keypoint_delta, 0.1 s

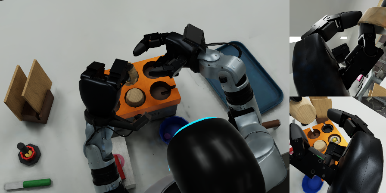R 0 703 421, -85 2 -52, -52 11 85, 54, tips 10 53 134, 9 115 134, -36 41 63. L -39 684 399, 39 19 90, -14 98 -15, 2, tips 7 -84 125, 7 -89 125, -41 -45 60. Camera 950, 0 90 43, 100 0 0

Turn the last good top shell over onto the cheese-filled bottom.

R496501498504496494497498504t500501500i500499500 L500500500501496501499504499t500500500i500500500
